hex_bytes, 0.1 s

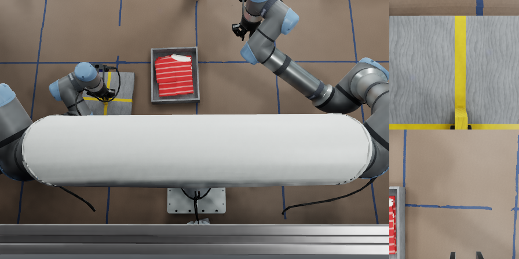R 202 1300 724, 0 100 -1, 100 0 4, 27. L -443 1559 553, 1 100 0, 100 -1 -5, 15. Camera 1602, -1 97 24, 100 1 0

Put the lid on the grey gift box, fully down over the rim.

800800800800800800B2E8067F97BD800800800FFF
